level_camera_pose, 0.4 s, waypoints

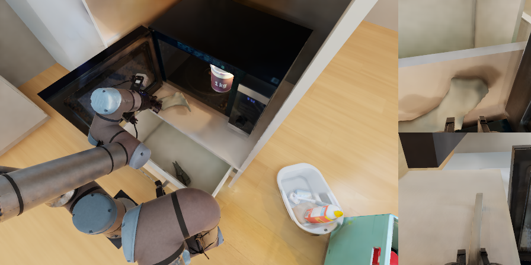R -175 834 184, -36 15 92, -5 -99 14, 16. L -185 658 514, 29 75 60, -75 -21 63, 26. Camera 1094, 0 88 47, 100 0 0
R456708296464515592495401514016 L454665378529575560425479563026

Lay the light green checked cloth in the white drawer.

R456708296464515592495401514000 L459683385529575559425479563026
